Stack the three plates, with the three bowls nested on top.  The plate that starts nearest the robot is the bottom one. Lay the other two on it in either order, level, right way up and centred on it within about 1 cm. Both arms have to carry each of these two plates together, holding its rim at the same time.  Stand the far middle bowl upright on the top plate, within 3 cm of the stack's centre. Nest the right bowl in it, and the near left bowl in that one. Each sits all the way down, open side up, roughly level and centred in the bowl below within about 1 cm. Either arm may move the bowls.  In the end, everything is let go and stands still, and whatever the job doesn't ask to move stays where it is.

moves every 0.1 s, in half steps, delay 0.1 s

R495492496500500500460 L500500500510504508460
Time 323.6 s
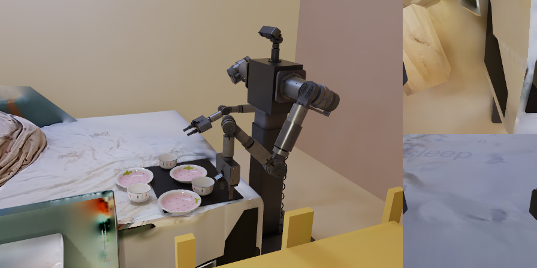C520 R473697803413540471468499595080e612667860 L526694597499600501465498594080e584670610

R488484491500500500460 L501498498518508515460
R486482491500500500470 L501498496516506514470
R488482491499500502490 L503498497515504512490
R488482491 L503496497513504511500
R490484492 L501496496513504511500e524504481
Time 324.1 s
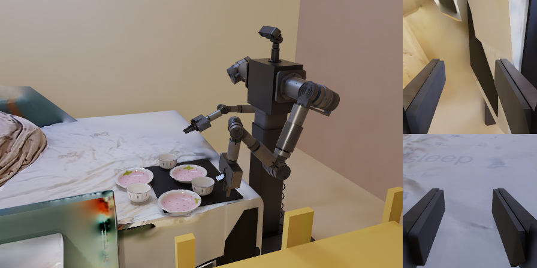C520 R471694801413540471468499595030e610669857 L526694598488598517473480594030e588672609

R490484492 L501498496511504510500e523502478
R492486493 L505500491510504508500
R492488493e495510479 L504498495510504508500
R494488494e497510478 L503496497508502507500
R493490495 L503498497506502506500
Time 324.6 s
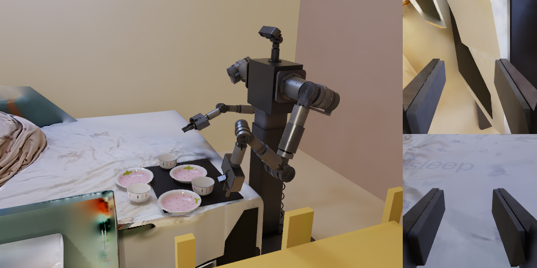C520 R469692800413540471468499595030e608672854 L526694598481594528479468593030e592673607

R493490495 L501498496506502506500e516500485
R495490496 L501498496507502505500e518500481
R497492497 L505500493506502502500
R497494497 L502498494505502504500
R495494496e497506484 L501498496
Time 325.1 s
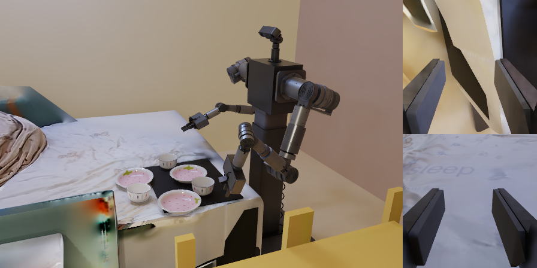C520 R468690799413540471468499595030e607673852 L525693598477591534484462591030e595673605

R495494496e498506482 L503498497503500503500
R497494497 L503498497505502504500
R497492497 L501498496503500503500
R497494497 L501498496503500503500
R497494497 L503498497503502503500e513500488
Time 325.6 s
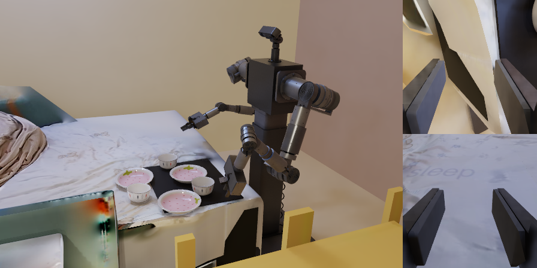C520 R467689798413540471468499595030e607674850 L525693598475589538486458590030e596674604

R497494497 L501498496503502503500e514498486
R497494497 L504498495503500503500
R497494497e500506483 L503498497503500503500
R497494497e499506480 L501498496503502503500
R497494497 L501498496504502501500
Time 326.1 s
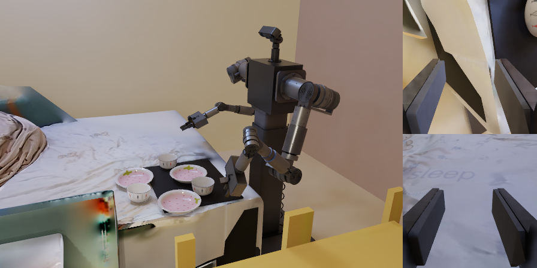C520 R466688798413540471468499595030e606675848 L526693599473587542490454588030e598674603

R497494497 L501498496504500501500
R499496497 L501498496
L501498496
L501498496
L501498496
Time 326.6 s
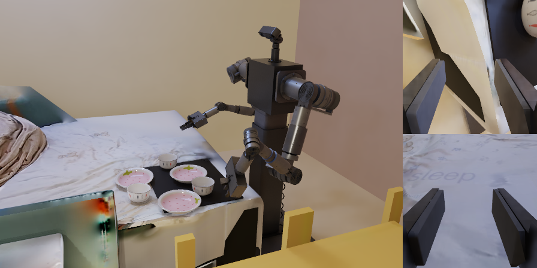C520 R466688798413540471468499595030e605676846 L526693598472586543490452587030e599674603

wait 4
R499502491499498497500e494504500
R494510470489498494500e483512489
R486516438477498492500e470520476
R485524401469496487500e456528463
R482524366460494481500e439534450
R481520334455490477500e426538441
